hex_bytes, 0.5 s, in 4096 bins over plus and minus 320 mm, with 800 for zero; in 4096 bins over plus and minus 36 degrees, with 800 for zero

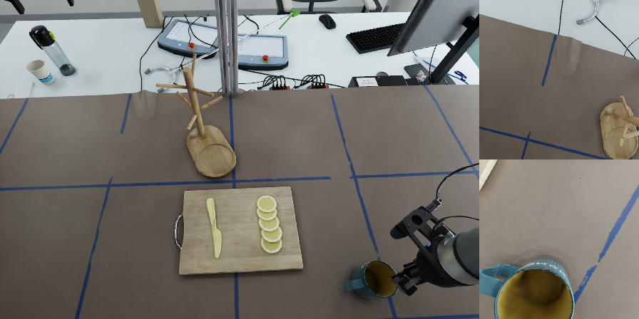R 368 634 76, 1 100 0, 84 0 54, 40. L -374 285 513, 0 100 -1, 96 0 30, 88. Camera 759, 0 86 51, 100 0 0

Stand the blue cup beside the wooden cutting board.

82680188D8008008008B8800800800800800800009
